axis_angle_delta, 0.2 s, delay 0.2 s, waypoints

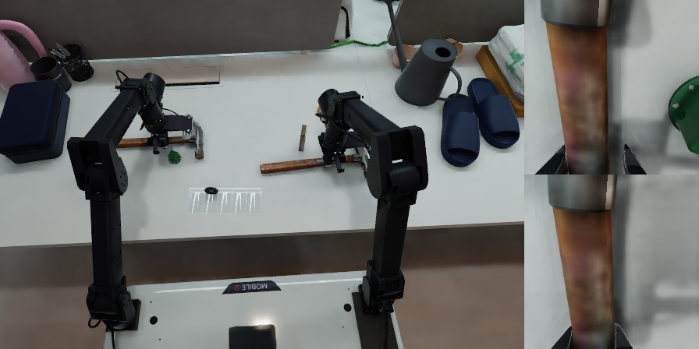R 390 -249 18, -1 0 -100, -100 -4 1, 26. L 498 247 18, 8 2 -100, -100 2 -8, 34. Camera -108 -36 842, 49 -1 -87, -6 -100 -2

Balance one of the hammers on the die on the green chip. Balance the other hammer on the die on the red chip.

right position: 0.1 -0.1 -0.2; rotation: -0.51 0.15 -0.85 0.3; gripper: 0.0
left position: -0.3 -0.2 0.0; rotation: -0.09 0.99 0.08 4.9; gripper: 4.0
